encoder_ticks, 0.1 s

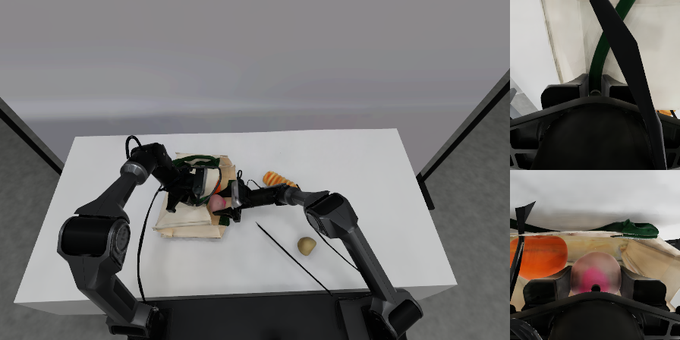R joints 26 156 -99 -75 -59 38, 371 152 70, -1 96 -28, -100 -2 -1, 57. L joints -7 103 -73 -15 66 105, 328 217 188, -3 -25 -97, 97 -25 4, 15. Camera -85 32 987, 54 -1 -84, -2 -100 0
2349,3825,925,1198,1375,2479,57,1968,3222,1215,1872,2800,3241,15

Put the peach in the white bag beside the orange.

2381,3861,860,1228,1408,2510,35,1968,3222,1215,1872,2800,3241,0
